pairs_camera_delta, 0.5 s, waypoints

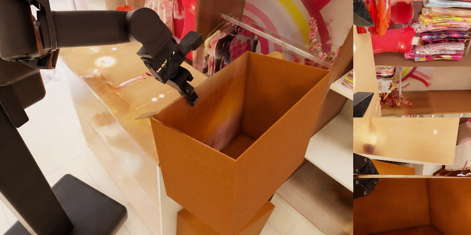R 54 -55 890, 39 48 78, 67 43 -60, 4. L -714 -506 1559, 97 -23 -2, 15 69 -71, 103. Camera 1457, 2 -72 -70

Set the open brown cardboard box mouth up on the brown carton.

R: position x=+34 y=+127 z=+121 rotation rx=+4.8 ry=-3.0 rz=+2.4 grip=-4 | L: position x=+0 y=+0 z=+0 rotation rx=+0.0 ry=-0.1 rz=+0.1 grip=-1
